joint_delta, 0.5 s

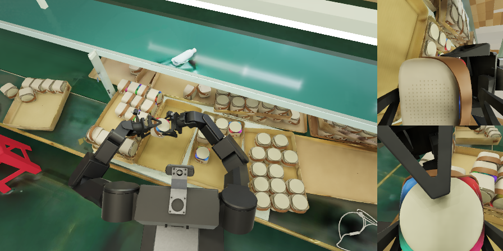R joints -48 8 45 -77 -59 48 55, 433 120 283, -7 88 -46, 100 8 -1, 84. L joints 28 -45 -22 115 116 43 -48, 425 166 294, 39 -79 -48, 5 -50 86, 99. Camera -130 -40 1279, 50 3 -86, 6 -100 0

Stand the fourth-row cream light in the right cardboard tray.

R505525495503496526491459 L476479563516501511449501
